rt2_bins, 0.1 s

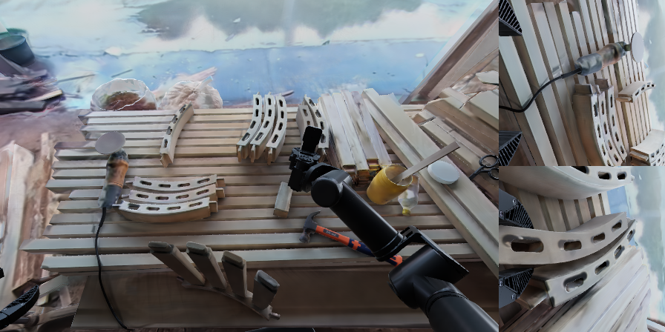R 663 -278 80, 70 -42 -57, -52 -85 0, 46. L 376 546 148, 71 -40 -58, -50 -86 -1, 105. Camera 163 36 761, 57 -11 -81, -19 -98 0

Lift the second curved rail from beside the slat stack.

0 129 128 127 128 128 128 144 128 128 128 128 128 128 0
